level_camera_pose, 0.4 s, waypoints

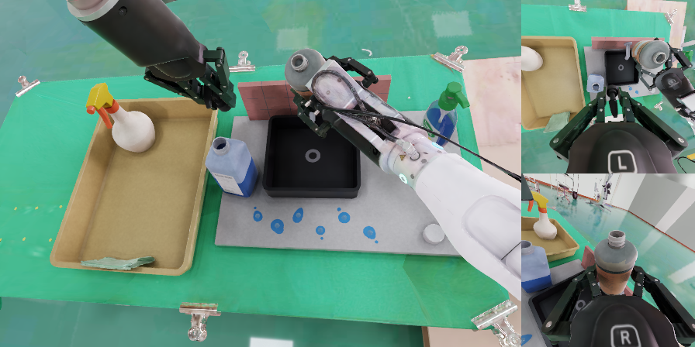R -7 489 431, -47 28 84, 75 -38 55, 66. L -139 419 346, 23 96 16, 97 -20 -14, 26. Camera 700, -17 88 45, 98 19 0
R498622358453528584575462555066 L465605337523596516597480486026

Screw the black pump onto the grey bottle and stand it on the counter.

R498622358453528584575462555025 L487593345527593524595470510000
